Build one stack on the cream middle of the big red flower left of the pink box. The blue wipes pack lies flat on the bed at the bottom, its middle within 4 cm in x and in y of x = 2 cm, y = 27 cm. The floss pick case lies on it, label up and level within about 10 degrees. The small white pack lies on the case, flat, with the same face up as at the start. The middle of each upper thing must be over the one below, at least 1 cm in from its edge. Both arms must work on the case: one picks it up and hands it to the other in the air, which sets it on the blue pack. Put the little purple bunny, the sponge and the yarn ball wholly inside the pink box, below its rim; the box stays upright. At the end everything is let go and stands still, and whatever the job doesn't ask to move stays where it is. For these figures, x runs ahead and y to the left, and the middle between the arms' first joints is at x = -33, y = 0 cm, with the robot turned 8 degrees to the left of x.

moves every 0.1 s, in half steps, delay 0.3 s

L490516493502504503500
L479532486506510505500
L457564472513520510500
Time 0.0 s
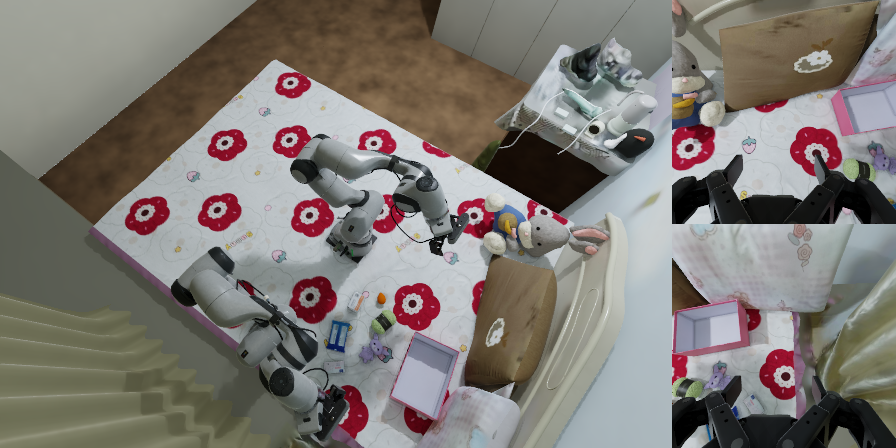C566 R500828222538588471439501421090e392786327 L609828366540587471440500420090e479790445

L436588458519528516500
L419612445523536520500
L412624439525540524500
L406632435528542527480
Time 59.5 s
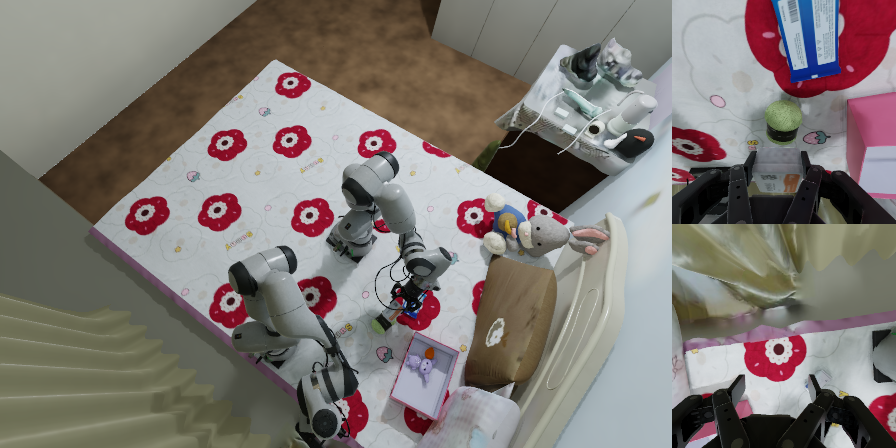C566 R492865215501600496429503571082e444770326 L566897321456579458570501429059e530762405

R496526498508498501500 L531514514497492500490
R494526499506498501500 L562530533497484500490
R494526499506498501500 L589546549497478500490
R494524499506500501500 L614562562496474498490
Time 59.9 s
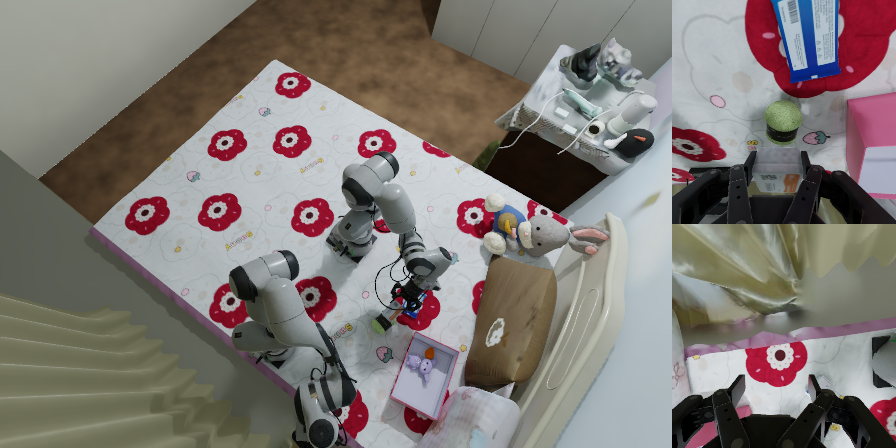C566 R491865213500600497429502571082e446768322 L567897322457579457571501430059e531762405

R497520500 L627578570497472500490
R497514500 L622586563497472500490
R498506501 L616590551497472500490
L585588527497480500490
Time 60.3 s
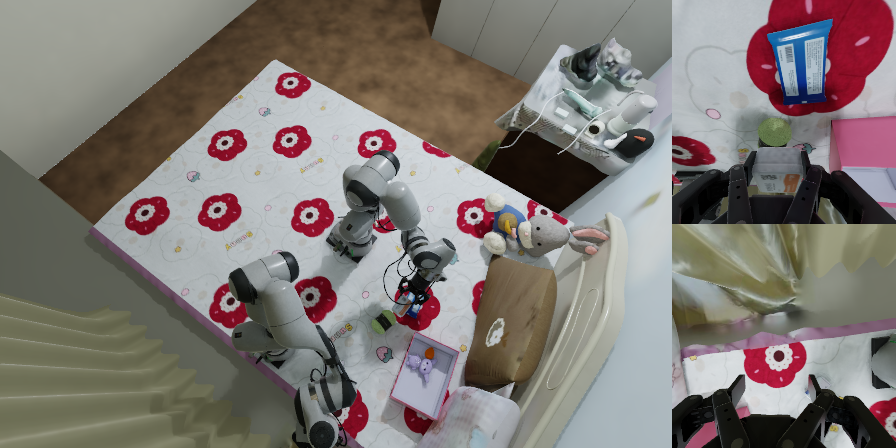C566 R491867213500600500429500570082e446767321 L581901331464579451579499439059e535762404

R501496504 L557584510498488501490
R502494503 L533566498
R501494504 L522546493
R500494503 L518532494
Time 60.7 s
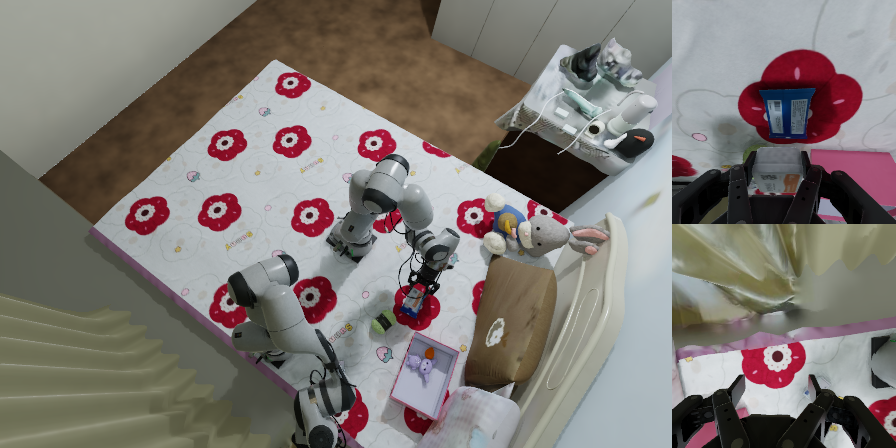C566 R490868212500600501429499570082e446766318 L593910339469579447586499449059e545764400

R498494501 L518522494
R497496502 L515520496
R496496501 L514520495
R497496502 L510522497
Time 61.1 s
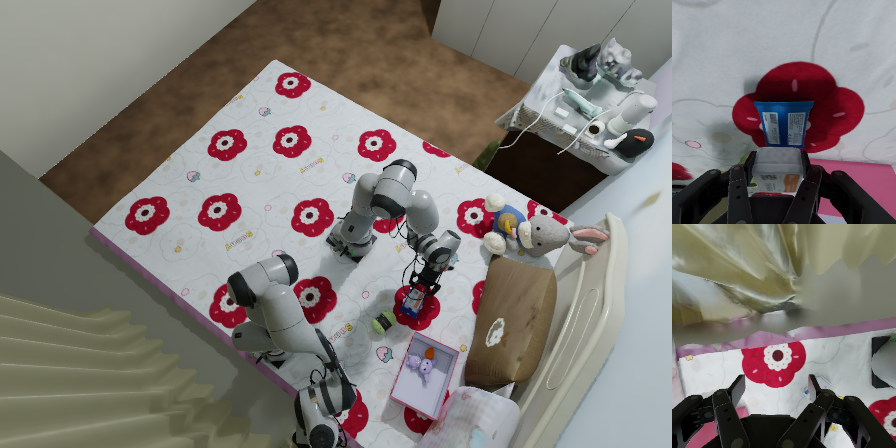C566 R491868213500600501429499570082e445766318 L594913338468579447586500449059e550765397

R497496502 L507518500
R497498502 L504514499
R497500502 L502506496
R498502504 L499500496
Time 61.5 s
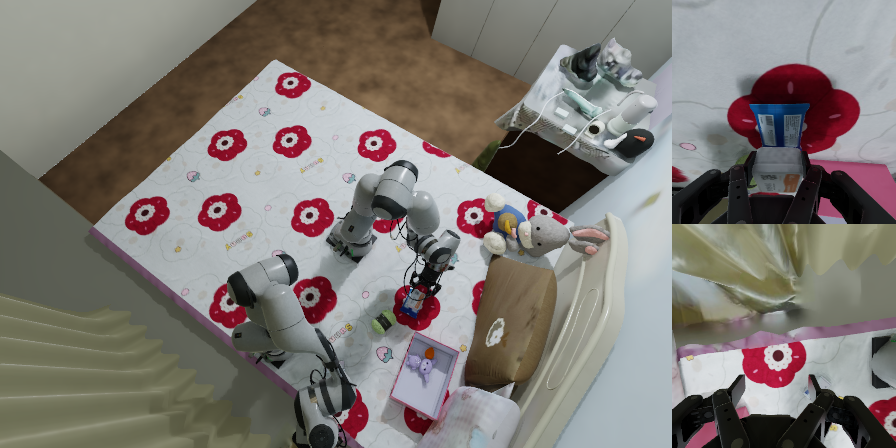C566 R491868212500600500429500570082e445766319 L596915338470578446587499450059e551766396

R496504505 L498496497
R498504504 L497494500
R500502503 L498494501
L498494501
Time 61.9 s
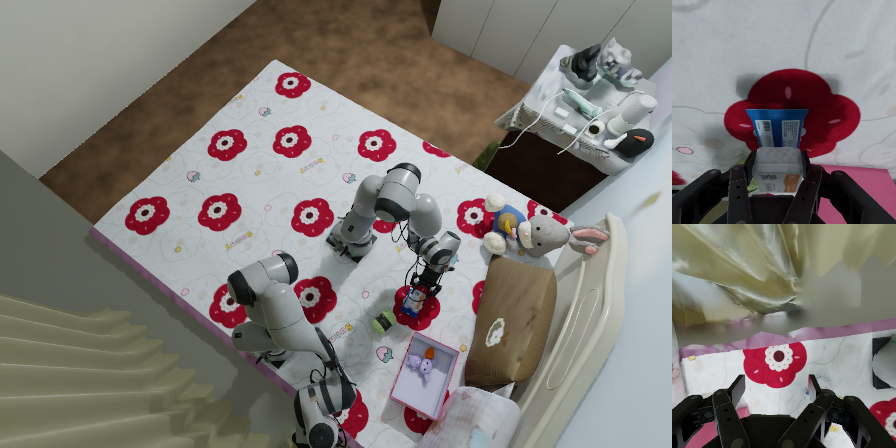C566 R491868212500600500429500570082e445767319 L596917338470579446586499450059e553766394

L498494501
L498494501
L498494501
L498494501
L505502516486500508490
L511510532470500517490
L514528535468500517490
L520552533472500516490
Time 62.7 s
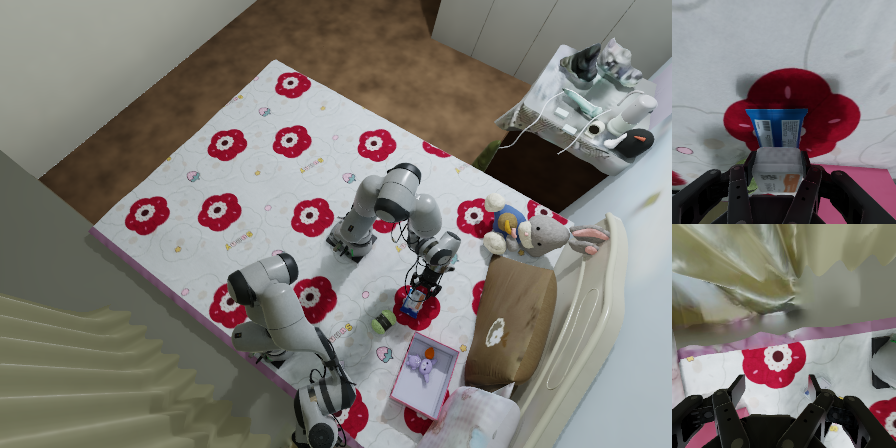C566 R490868213500600500429500571082e445767320 L596916338469577444586499450059e555767395

L517564520484500512490
L510564503492502509490
L505548494495504506490
L504530492496504505490
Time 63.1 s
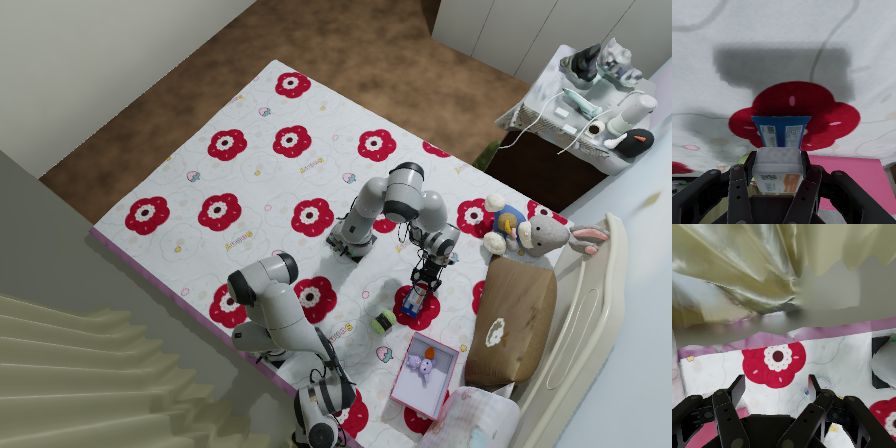C566 R490868213500600500429500570082e445767320 L597919343466568435587497451059e561769394

L501516492
L500508493
L495508494
L495508494
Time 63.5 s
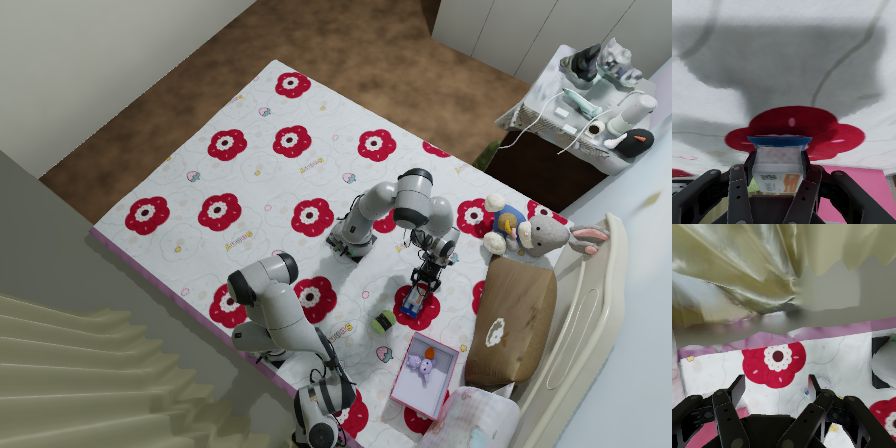C566 R490868213500600500429500570082e445767320 L599924343464567435587498450059e567773392

L496510495498502504519
L498510497498500501519
L500508500498500501519
L501504502500500500512
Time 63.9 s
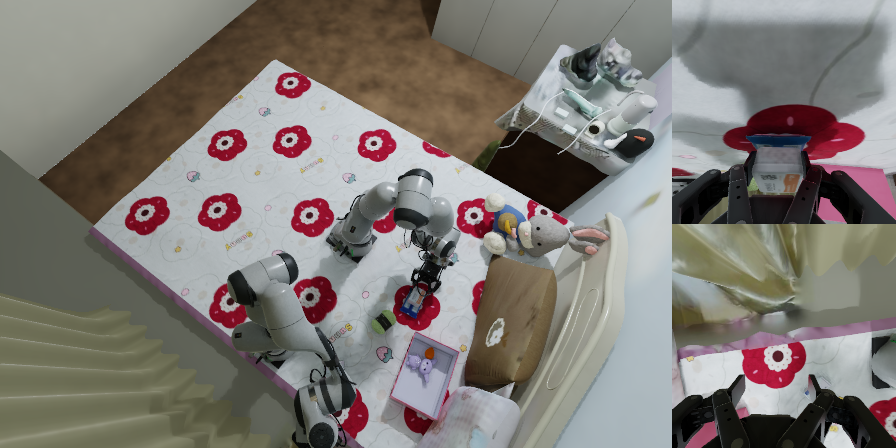C566 R490868213500600500429500570082e445767320 L598924343463566435586498450059e568773391

hold
hold
hold
hold
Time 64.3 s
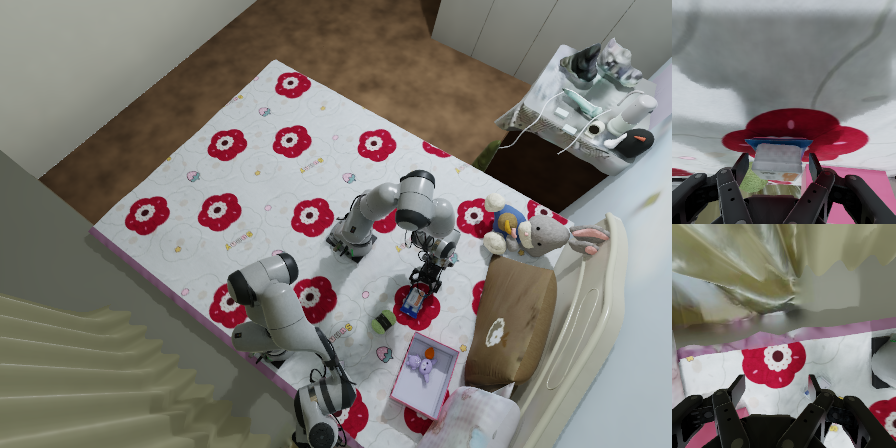C566 R490868213500600500429500570082e445767320 L598925342463566434586499450078e569774391

hold
L497478500
L496460498
L474432482512504493512
L449408466522510486512
L405406443541518474511
L373412427554524465500
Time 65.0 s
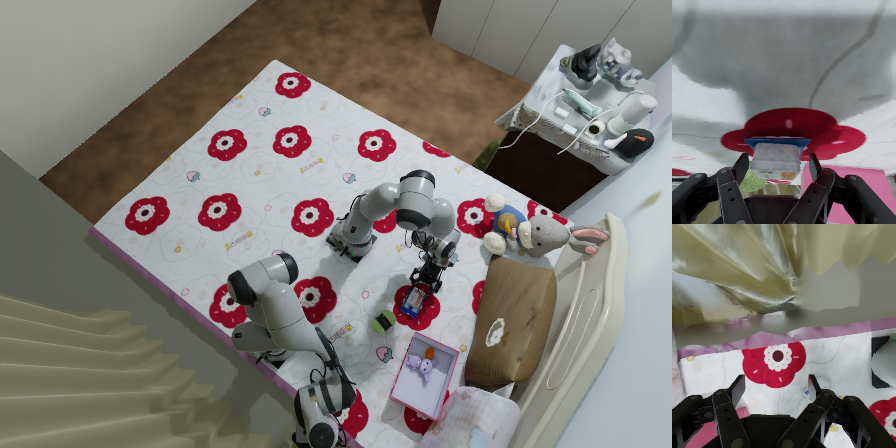C566 R491868213500600500429500570082e445767320 L598922341463566435586498449084e563771392

L352422419560526457500
L349430421561526452500
L358438424556526448500
L369442425554524445500
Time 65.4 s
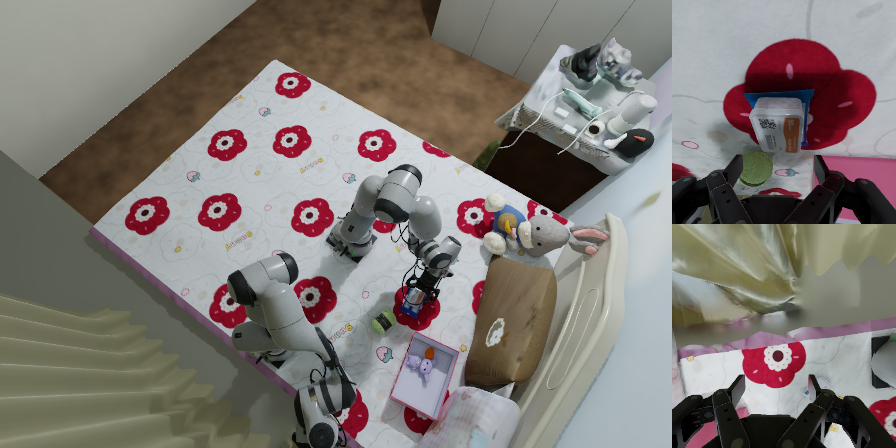C566 R491868213500600500429500570082e445767320 L585913329465583456580501440090e548766394

L391460431546522448500
L408474437543522450500
L443498450530516463500
L473520468516508478500
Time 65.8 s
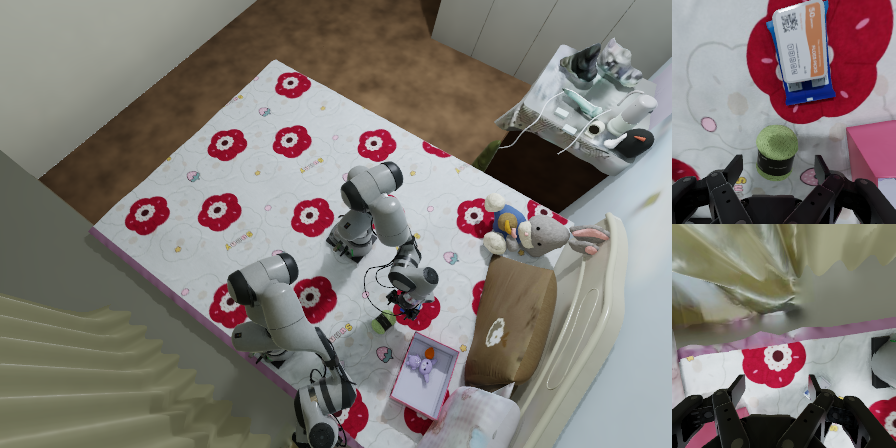C566 R491868213500600500429500570082e445767320 L561906316486599491570503428090e529762398

L504526485508502491500
L518524494505500496500
L517514490
L512506486
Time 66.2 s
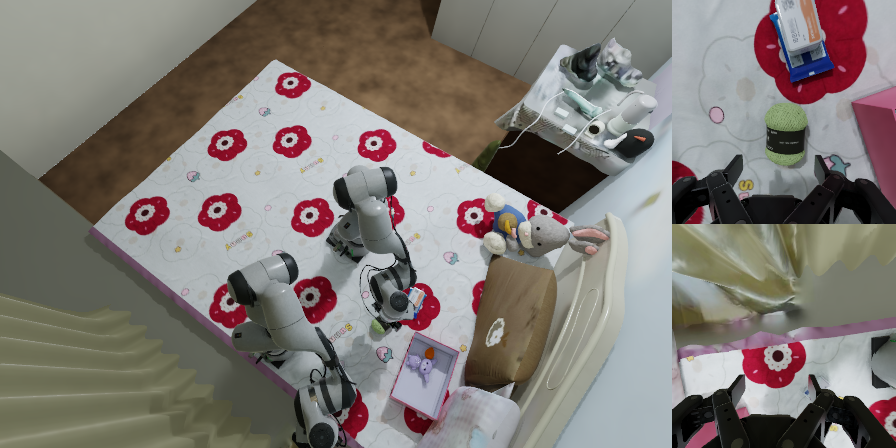C566 R491868213500600500429500570082e445767320 L553906312498600500566502425090e526763396

L509500486
L508498487
L504498489
L502500493
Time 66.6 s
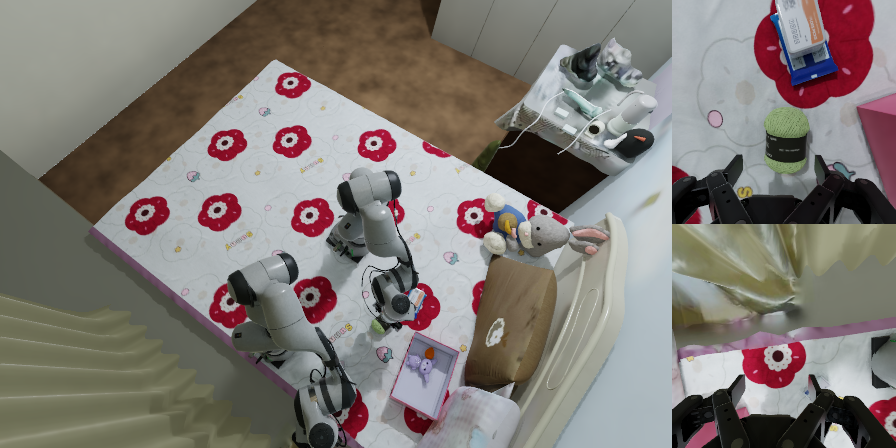C566 R490868213500600500429500571082e445767320 L555908312497600502566503425090e529763394

hold
hold
hold
hold
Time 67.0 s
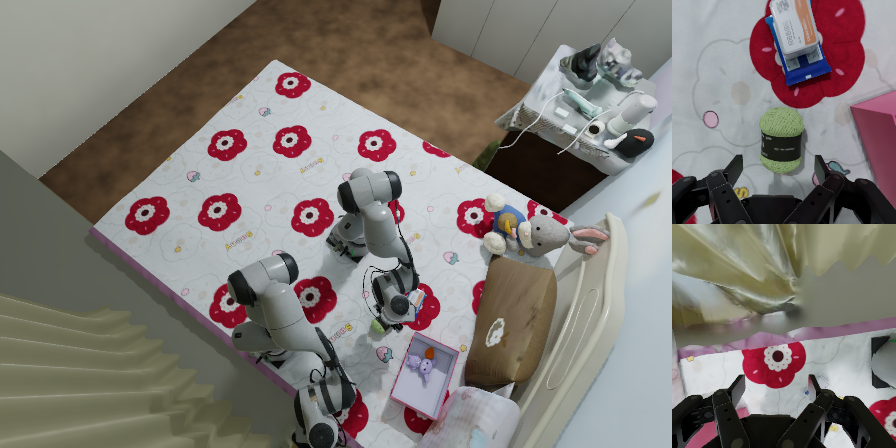C566 R490868213500600500429500571082e445767320 L556908310499600501566501425090e529763393

hold
hold
hold
L497516500500504500500
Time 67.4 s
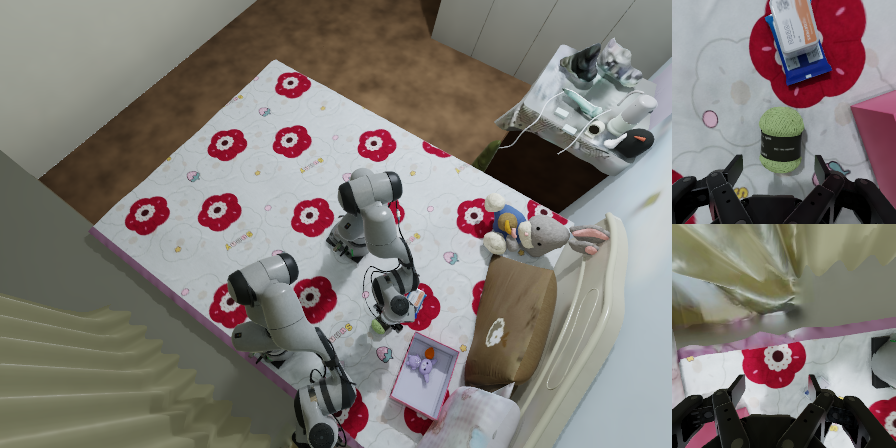C566 R490868213500600500429500571082e445767320 L555908310499600501566502425090e530763393

L497534500498508501500
L496564501498508501500
L494590502500506503500
L495596506
L498592507
L502574506
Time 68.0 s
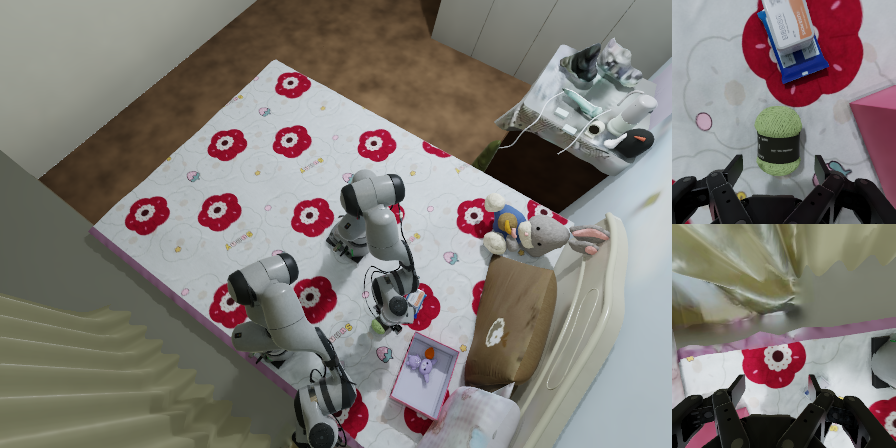C566 R490868213500600500429500571082e445767320 L555913309501600500563500422090e534764389

L504554505
L504530499
L503510498
hold
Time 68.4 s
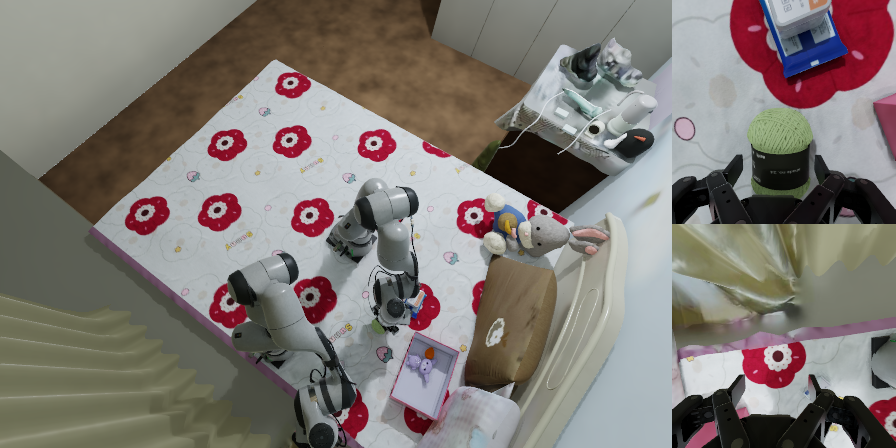C566 R490868213500600500429500571082e445767320 L554927311498600501563502422090e544768380

L502494499
L501494502
L502496503
L504496505500500497460
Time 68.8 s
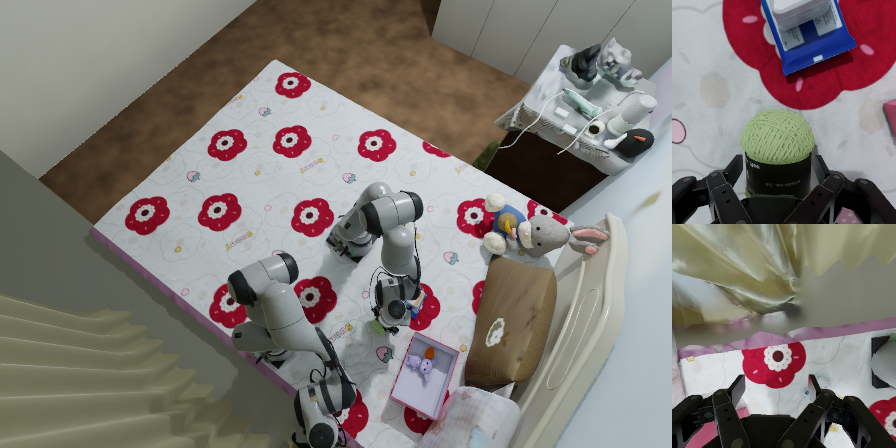C566 R490868213500600500429500571082e445767320 L554928310497600501563502422090e547770377

L505496504500500497460
L504494502500500497460
L502496503499500498460
L502498506500500500460
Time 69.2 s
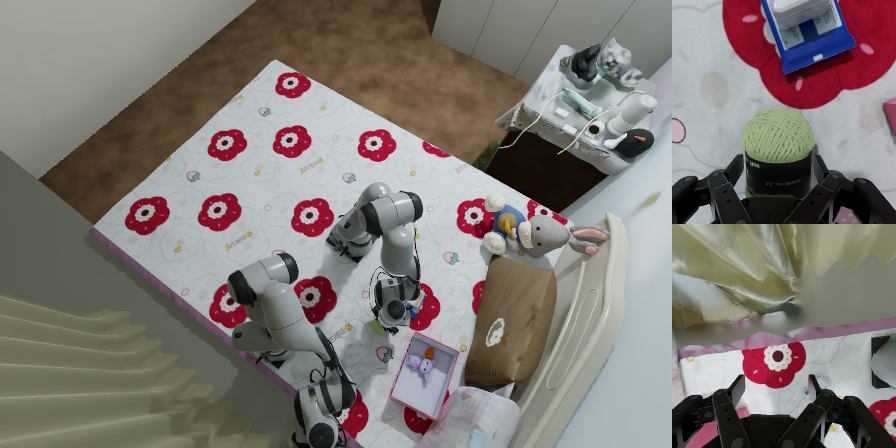C566 R490868213500600500429500571082e445767320 L554928310498600501563502422072e546770377

L502498506500500500460
L502498506500500500460
L502498506
L502498506
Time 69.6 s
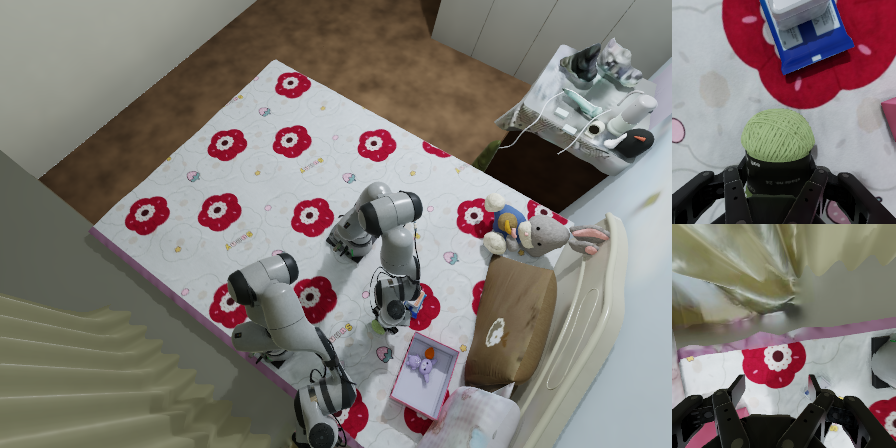C566 R490868213500600500429500571082e445767320 L554928310498600501563502422069e546770377

L502498506
L502498506
L502498506
L501498504
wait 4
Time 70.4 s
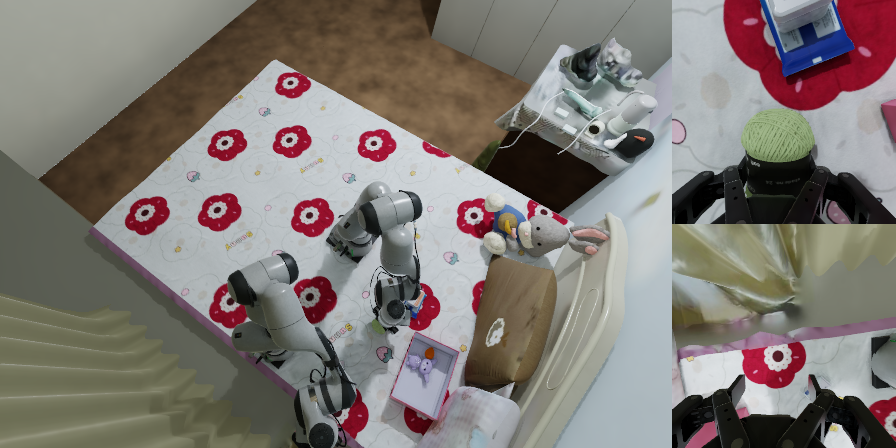C566 R490868213500600500429500571082e445767320 L555928310499600501563501422069e546769378

hold
hold
hold
hold
L498476497
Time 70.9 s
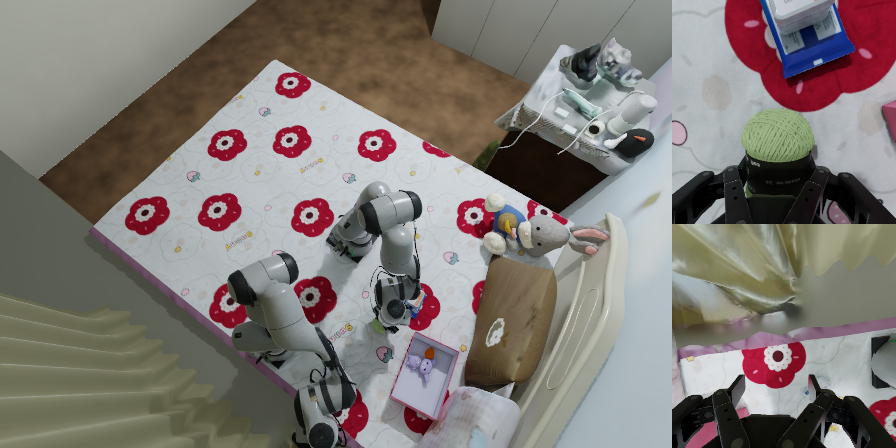C566 R490868213500600500429500571082e445767320 L555928311499600501563502422069e546769378

L498456497
L503410490
L509372486
L525348454501508494490
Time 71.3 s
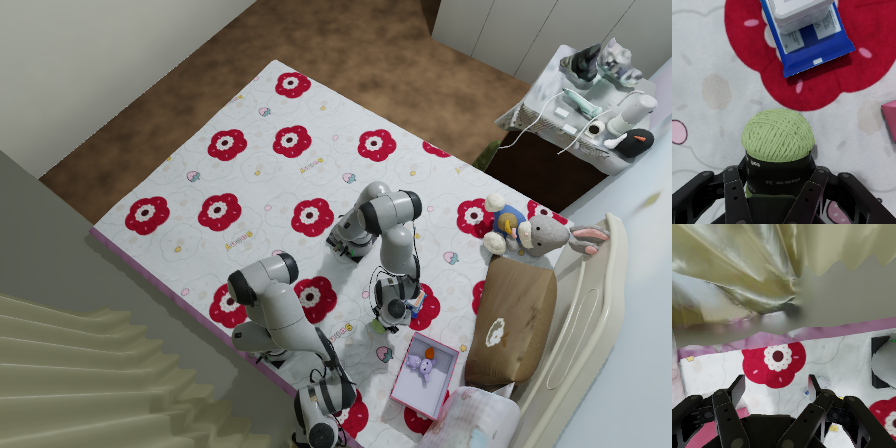C566 R490868213500600500429500571082e445767320 L554926310497600500563502422069e543768380

L537340422498514491490
L547362385498518491490
L552390359498520494490
L557418342499522498490
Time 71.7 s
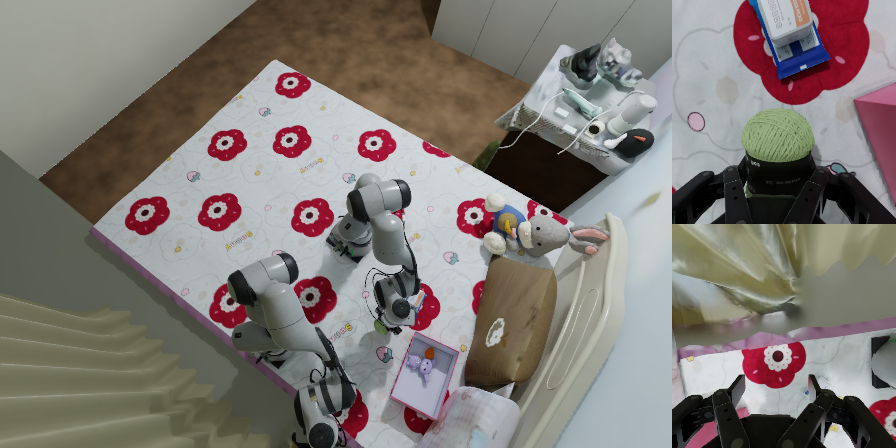C566 R490868213500600500429500571082e445767320 L557908305499600500561500420069e535764388

L567438332502524499490
L572452326503524500490
L577460320503524500490
L582464316503524500490
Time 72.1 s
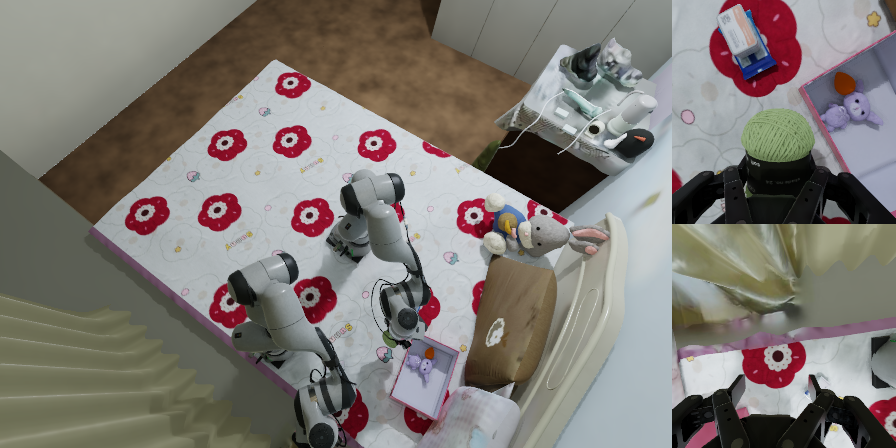C566 R490868213500600500429500571082e445767320 L565887284504600495550494414069e535765388

L584466315503524500490
L577512335502520499490
L568558354503518498490
L551592397503512498490
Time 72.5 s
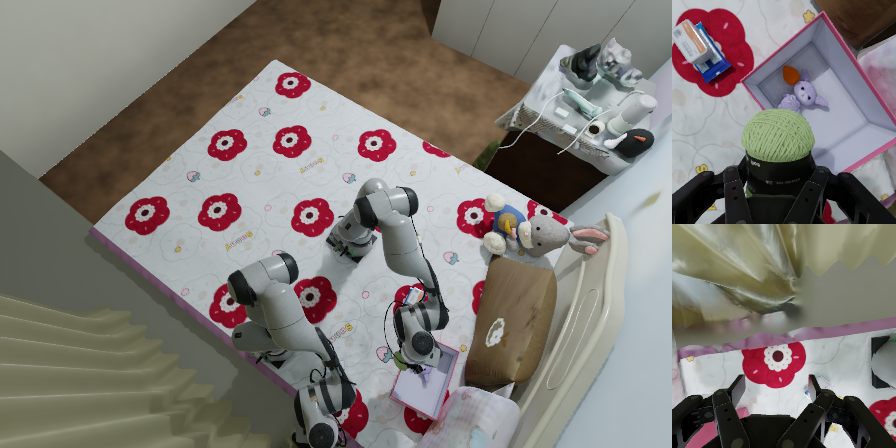C566 R490868213500600500429500571082e445767320 L573877263504600493540492409069e545770378

L535604434506508498490
L527582460505504496490
L525552474504502495490
L524526482504500492490
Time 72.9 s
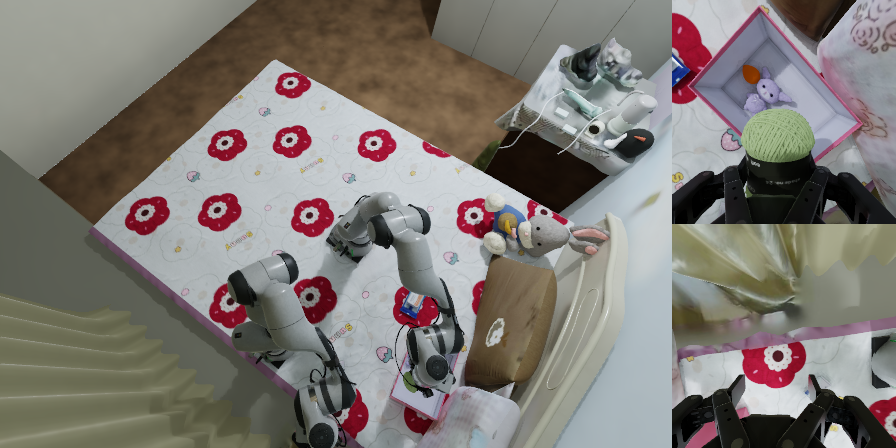C566 R491868213500600500429500571082e445767320 L579883248502600492533492406069e554778367

L524516485503500490490
L525516486503500490490
L523520490504498492490
L517520490504498495490
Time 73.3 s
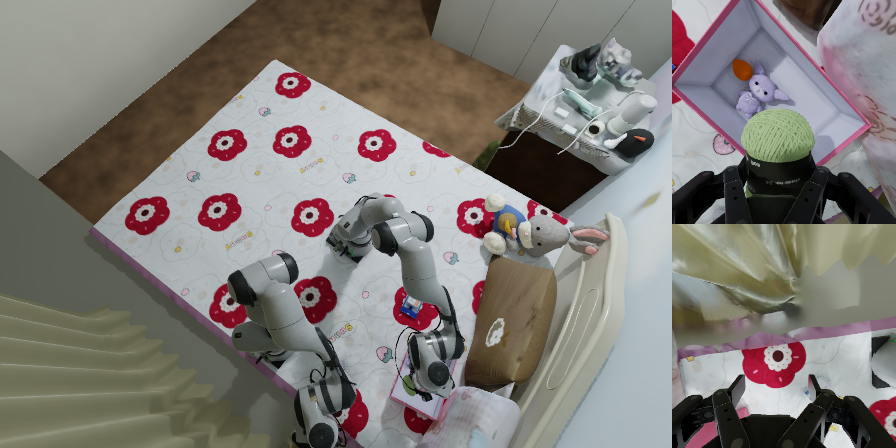C566 R491868213500600500429500571082e445767320 L579887246501600492531492405069e557781363

L510520490
L504514492
L502508496
hold
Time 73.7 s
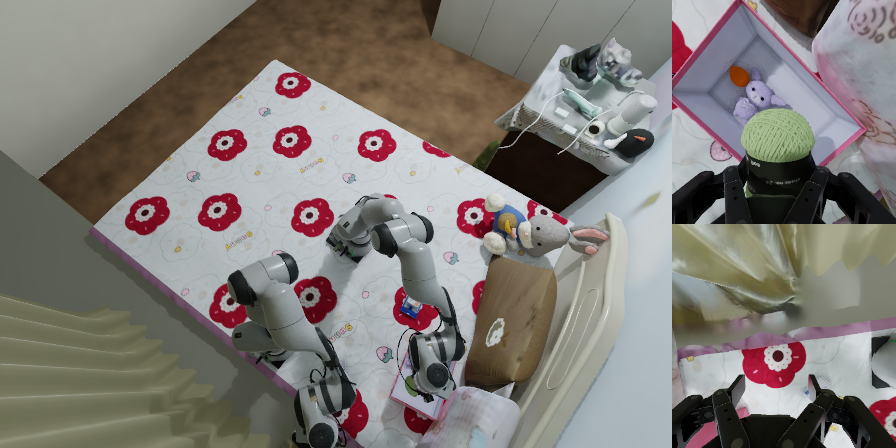C566 R491868213500600500429500570082e445767320 L581888245504600493530492405069e557782362

L501496502
L500494503
L498496504
L498496504
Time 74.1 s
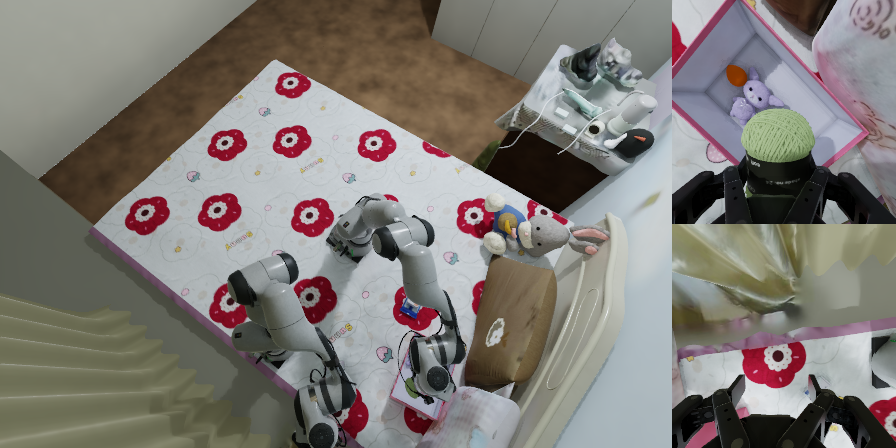C566 R491868213500600500429500570082e445767320 L582890244504600493532492405069e558784360

L498498504
L498498504
L499498506
L499498506
L499498506
L498514504
L500532503
L501568502
L505600494
L505626486
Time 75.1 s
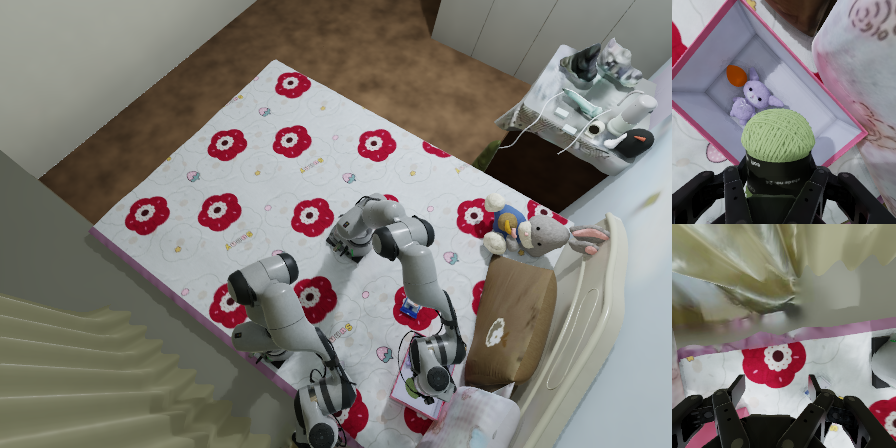C566 R491868213500600500429500570082e445767320 L582890244504600494532493405069e558785359

L504638479
L503624478
L503602478
L506572478
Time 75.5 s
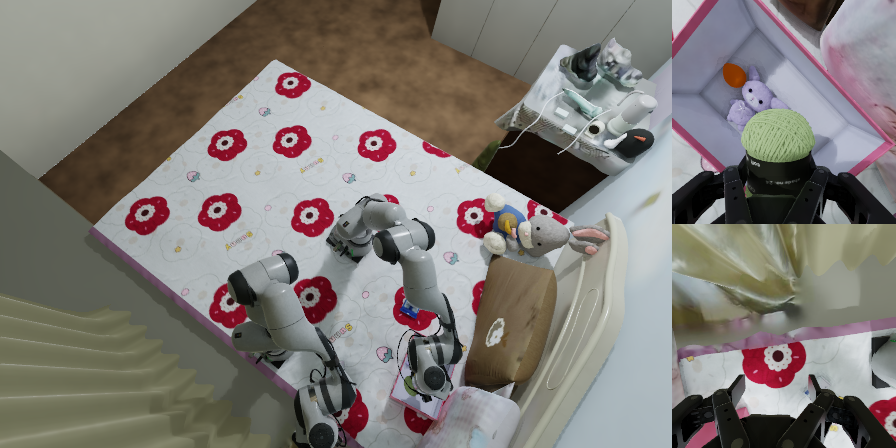C566 R491868213500600500429500570082e445767320 L582904245505600495531494405069e560788357

L509550478
L509528478
L507518480
L506512481
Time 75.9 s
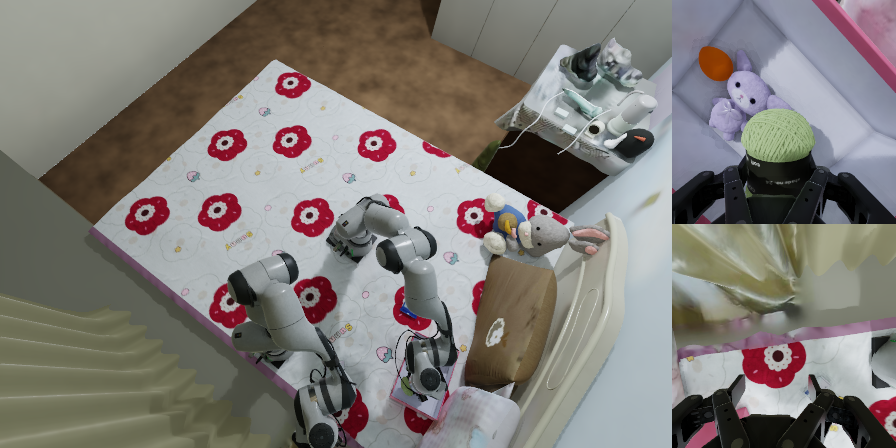C566 R491868213500600500429500570082e445767320 L582917245504600495531494405069e562794352

L506510481
L505512484
L505512484
L505512486497498500518
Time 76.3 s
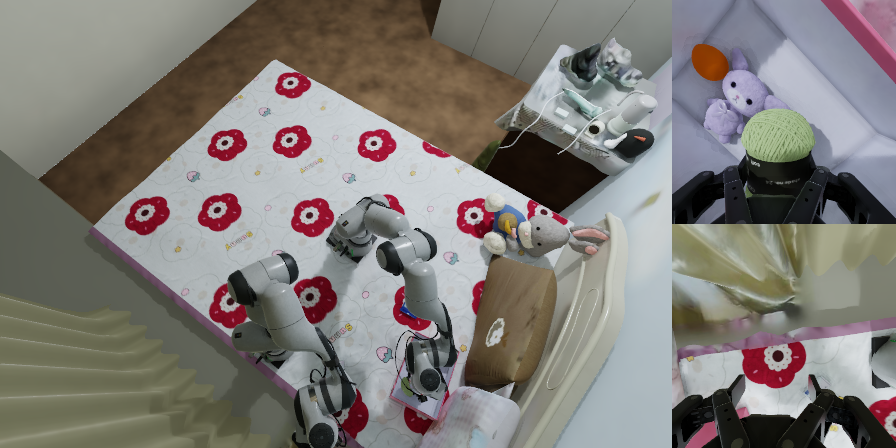C566 R491868213500600500429500570082e445767320 L582918244504600495531494405069e562795351

L503512490497498500518
L502508493498500501518
L500502497500500500512
hold
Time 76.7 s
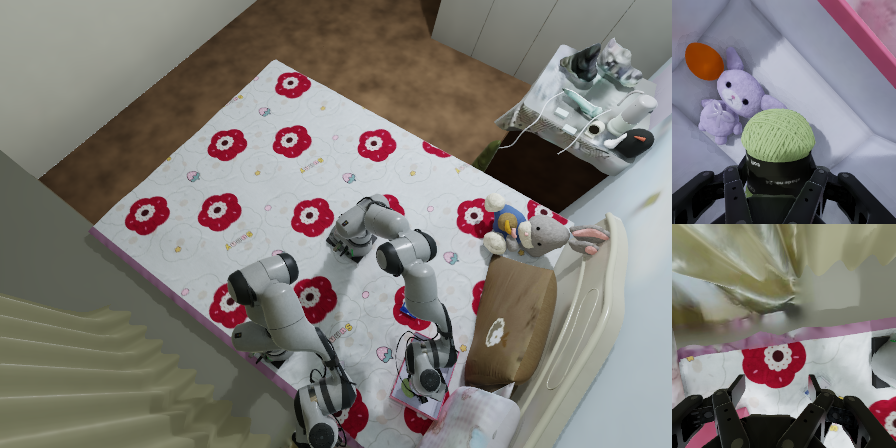C566 R491868213500600500429500570082e445767320 L583919243504600494532493406074e562796351

L500496503
L498498504
L499498506
L499498506
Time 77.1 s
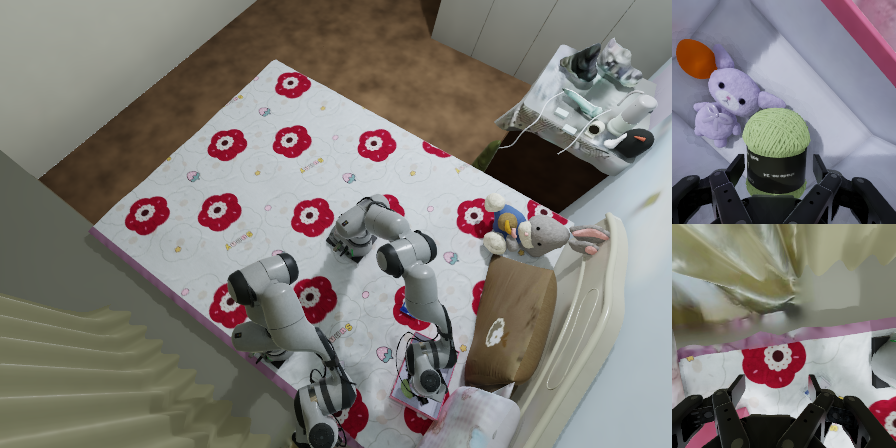C566 R491868213500600500429500570082e445767320 L583920242504600493532492406086e562797350

L499498506
L499498506
L499498506
L499498506
L500498503
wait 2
L500476503
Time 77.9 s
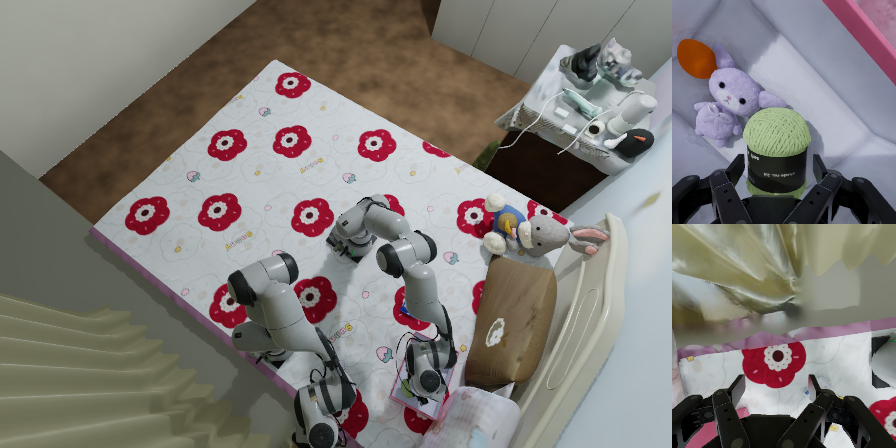C566 R491868213500600500429500570082e445767320 L583920242504600494532493406086e562796350

L499454506
L496408508
L493368510
L456346521500502503500
L420340530499504506500
L371394544499512508484
L338450557502516509484
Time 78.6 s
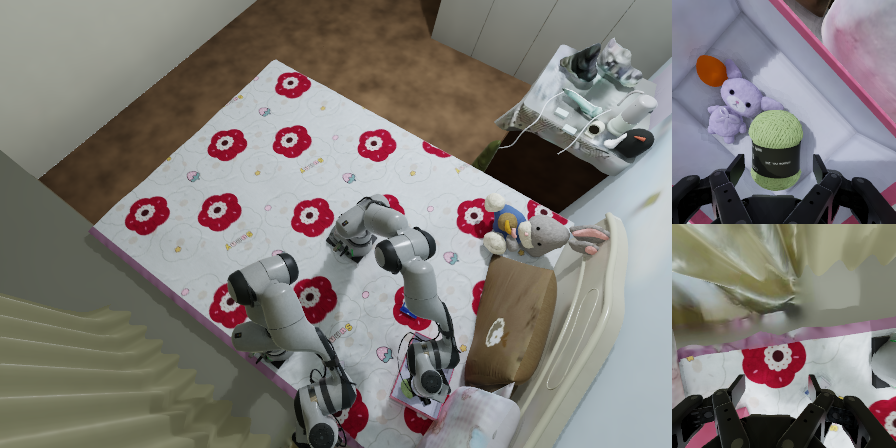C566 R491868213500600500429500570082e445767320 L584905242508600494532492406086e559790354

L317506562502518509485
L311536561502518509500
L312544556500516510500
L318542554497514510500
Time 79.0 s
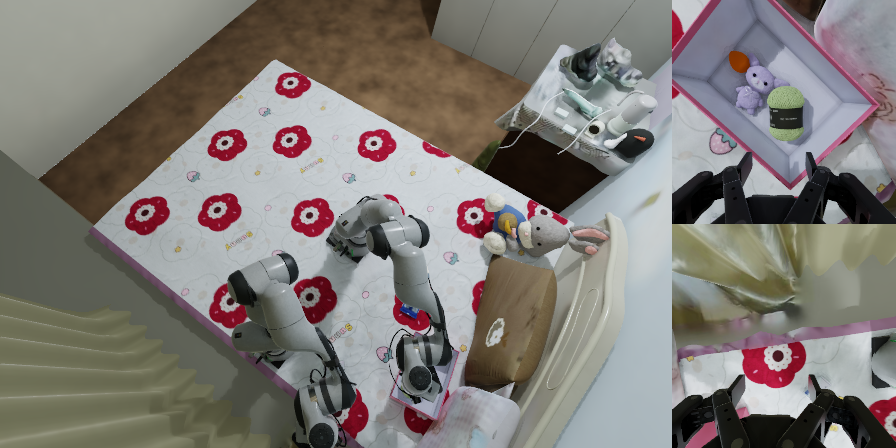C566 R491868213500600500429500570082e445767320 L561892247507600495523493403070e550780361

L322536553497514510500
L324530552498514507500
L327528552498514507500
L327526549499514506500
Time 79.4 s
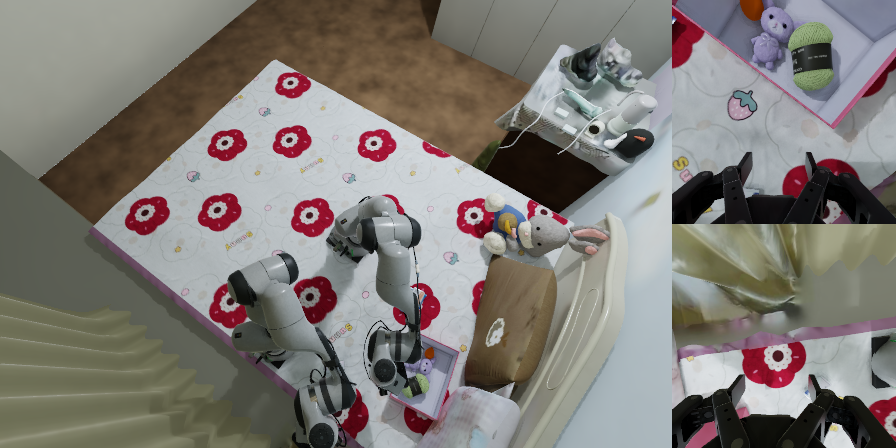C566 R491868213500600500429500570082e445767320 L537899253505600495515494401070e543778362

L344532545498514504500
L359538538497512502500
L407546522497508502500
L447554510495506504500
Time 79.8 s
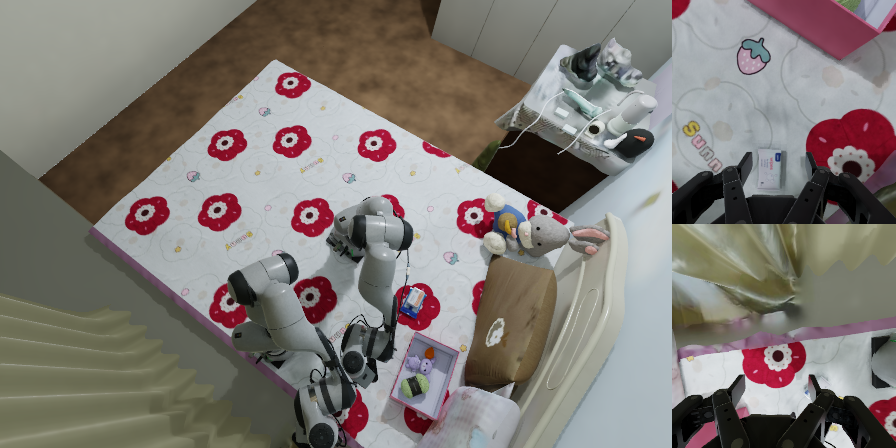C566 R491868213500600500429500570082e445767320 L510905261502600496507496400070e537777361

L482546496496502505500
L497536490
L499522488
L496512488
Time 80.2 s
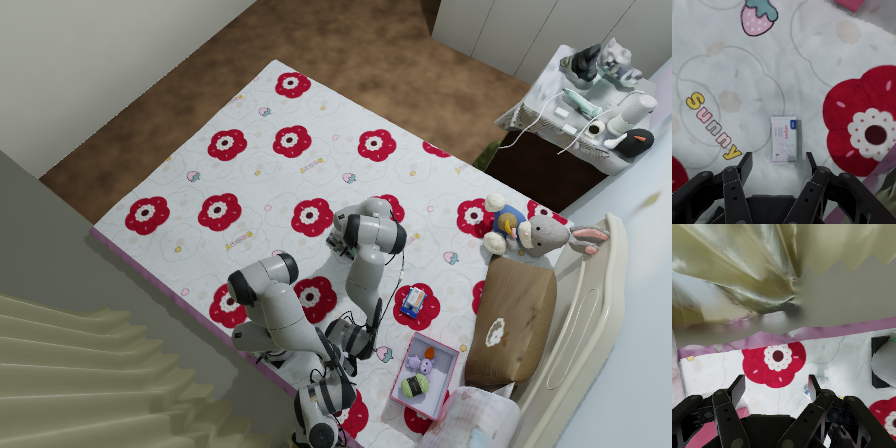C566 R491868213500600500429500570082e445767320 L498910265503600495502495400070e533777360

L492506489
L492506489
L493506490
L495506494
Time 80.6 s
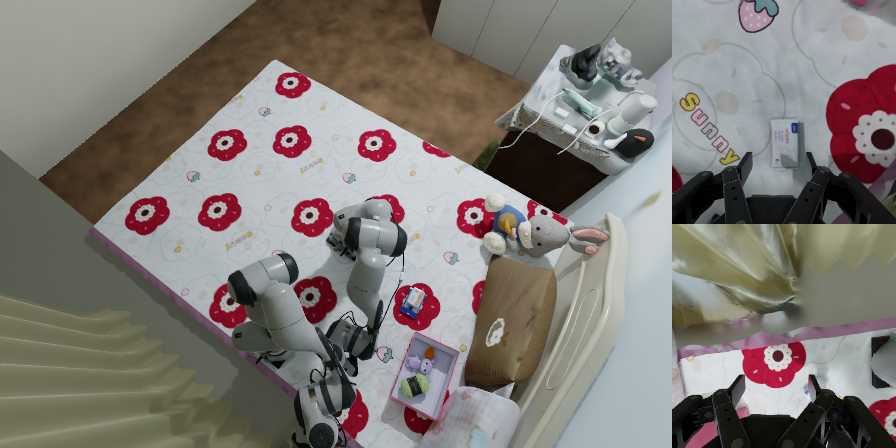C566 R491868213500600500429500570082e445767320 L499912264502600495503495400070e533779358

L498506497
L499502498
L500500497
hold
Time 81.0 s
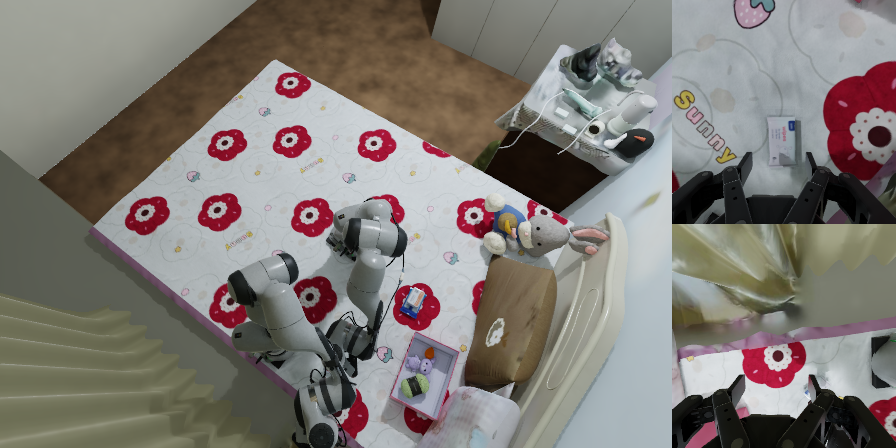C566 R491868213500600500429500570082e445767320 L498913264501600494503494400070e533779358

hold
hold
hold
hold
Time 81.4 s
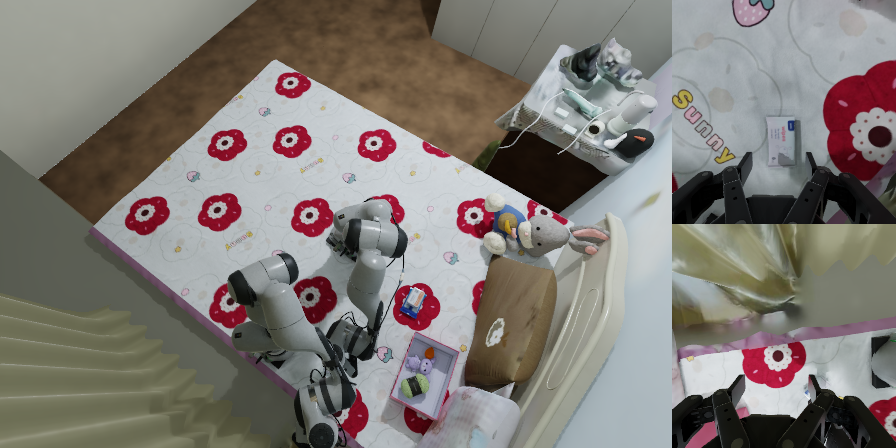C566 R491868213500600500429500570082e445767320 L498913263501600494503494400070e533779358

hold
hold
hold
hold
hold
